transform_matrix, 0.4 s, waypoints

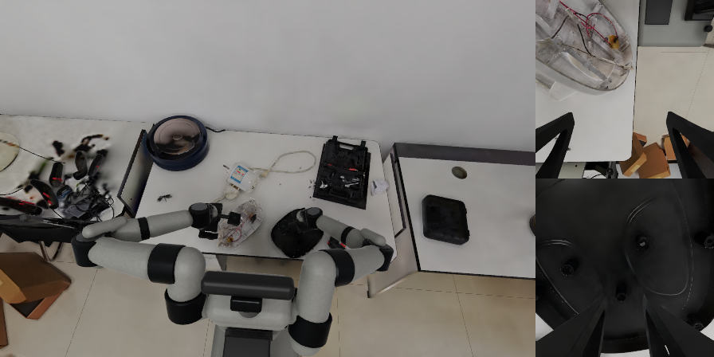R 395 -173 33, -1 -1 -100, 90 43 -1, 35. L 301 182 210, -1 0 -100, -100 0 1, 89. Camera -121 -34 1284, 52 2 -85, 7 -100 2
right matrix: -0.434 0.901 -0.007 0.395 0.901 0.434 -0.009 -0.173 -0.005 -0.010 -1.000 0.033; gripper: 0.035
left matrix: 0.003 -1.000 -0.006 0.301 -1.000 -0.003 0.003 0.182 -0.003 0.006 -1.000 0.210; gripper: 0.089

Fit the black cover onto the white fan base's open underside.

right matrix: -0.431 0.902 -0.008 0.393 0.902 0.431 -0.007 -0.173 -0.003 -0.011 -1.000 0.019; gripper: 0.036
left matrix: 0.003 -1.000 -0.007 0.303 -1.000 -0.003 0.003 0.184 -0.003 0.007 -1.000 0.211
